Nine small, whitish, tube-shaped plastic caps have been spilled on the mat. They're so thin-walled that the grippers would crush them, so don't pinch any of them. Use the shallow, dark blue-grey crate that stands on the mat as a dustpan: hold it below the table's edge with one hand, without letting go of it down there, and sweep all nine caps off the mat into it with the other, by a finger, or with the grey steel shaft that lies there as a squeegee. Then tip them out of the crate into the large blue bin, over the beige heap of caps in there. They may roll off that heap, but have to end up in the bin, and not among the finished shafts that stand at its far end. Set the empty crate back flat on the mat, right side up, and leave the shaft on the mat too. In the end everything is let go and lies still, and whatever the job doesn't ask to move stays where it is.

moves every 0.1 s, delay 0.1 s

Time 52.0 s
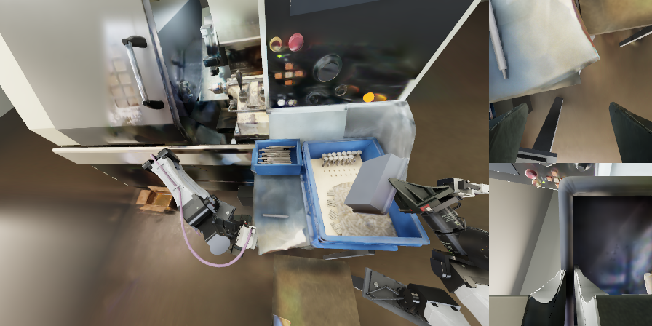C557 R578610295467470590485595526007 L465662267558580484474500403082

R516499500502508519494
R514500501502507515494
R512502502501506513494
R510502502501505511494
R509504503500504510494
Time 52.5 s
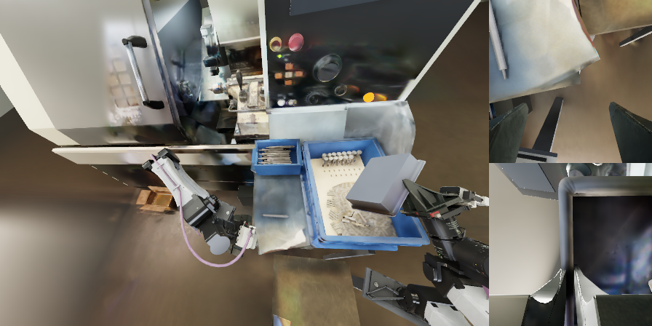C557 R582606291481456588470588538007 L465662267558580484474500403082

R508505504500504509494
R507506505499504508494
R505509506497503506494
R505510507496502505494
R504510507496501503494
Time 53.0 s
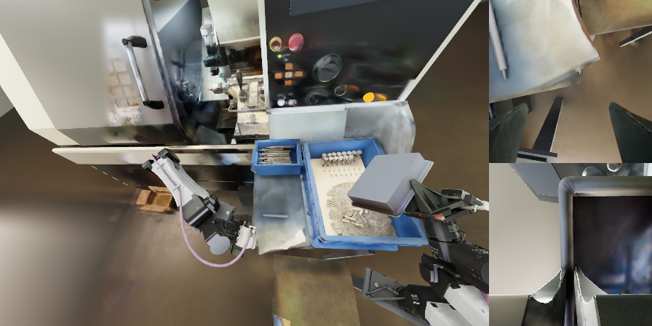C557 R583605290488450586465583543007 L465662267558580484474500403082

R502510506497501503494
R502510506496501502494
R502511507496501502494
R502509506496500502494
R501506504
